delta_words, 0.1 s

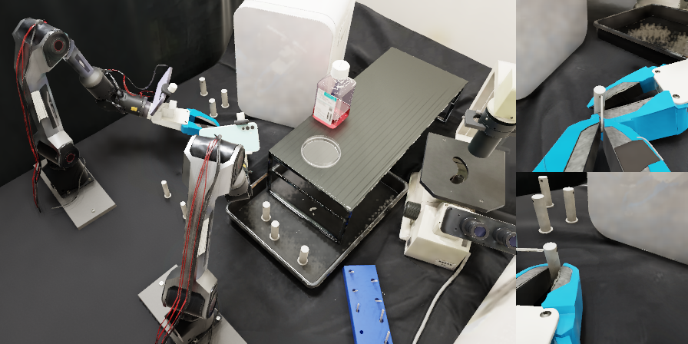R -77 885 829, -6 37 93, 100 1 6, 11. L -122 846 825, 92 39 -2, -2 -2 -100, 1. Camera 904, 0 79 62, 100 0 0

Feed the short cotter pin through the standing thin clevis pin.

R close 11 L right 1 away 2 tipaway 0 close 1
